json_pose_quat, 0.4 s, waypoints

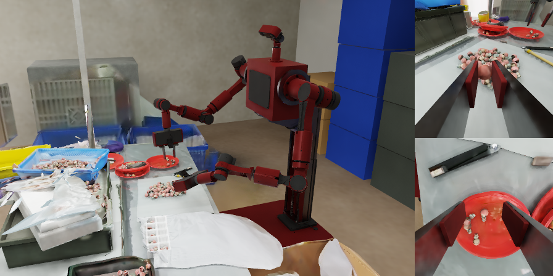R 540 -166 74, -2 11 -99, 100 8 -1, 49. L 599 188 84, 45 -79 -43, -87 -49 -1, 16. Camera 989 1676 868, -32 -88 -34, -94 34 0
{"right": {"position": [0.540, -0.166, 0.074], "rotation": [0.044, -0.676, -0.735, -0.034], "gripper": 0.049}, "left": {"position": [0.599, 0.188, 0.084], "rotation": [0.267, 0.728, -0.427, 0.465], "gripper": 0.016}}

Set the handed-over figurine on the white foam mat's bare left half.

{"right": {"position": [0.544, -0.196, 0.064], "rotation": [0.002, -0.697, -0.717, -0.001], "gripper": 0.050}, "left": {"position": [0.633, 0.252, 0.053], "rotation": [0.246, 0.747, -0.392, 0.477], "gripper": 0.001}}
